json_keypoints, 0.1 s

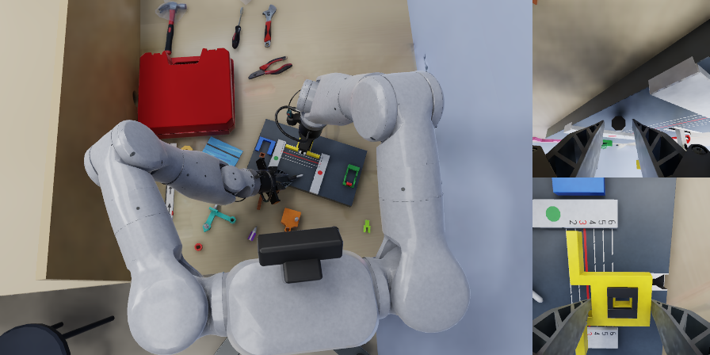R 435 -124 72, 1 -1 -100, 90 -43 1, 48. L 329 -55 39, 17 -75 -64, 97 23 0, 25. Camera 22 50 1057, 30 -3 -95, -10 -99 0
{"right": {"points": [433.3, -122.6, 191.8, 404.1, -109.0, 71.3, 465.4, -138.2, 72.3]}, "left": {"points": [307.8, 34.3, 116.1, 350.5, -50.1, 39.0, 307.0, -60.3, 39.0]}}

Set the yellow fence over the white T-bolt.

{"right": {"points": [433.1, -122.7, 191.7, 423.5, -118.2, 71.5, 445.7, -128.8, 71.9]}, "left": {"points": [308.4, 29.5, 113.0, 352.6, -54.3, 35.8, 307.6, -65.2, 35.8]}}
